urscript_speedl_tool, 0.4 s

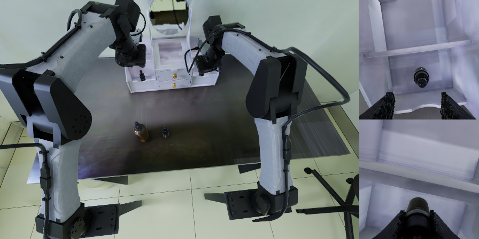R 127 515 510, -12 94 32, 94 1 33, 24. L -153 439 461, 1 92 39, 100 0 -1, 44. Camera 568, 4 90 44, 100 -4 0

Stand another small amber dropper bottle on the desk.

speedl(in_tool([0.002, 0.000, -0.008, 0.00, 0.00, 0.00]), a=5) # right
rq_move(208) # right
speedl(in_tool([0.001, -0.001, -0.001, -0.01, 0.00, 0.00]), a=5) # left
rq_move(136) # left
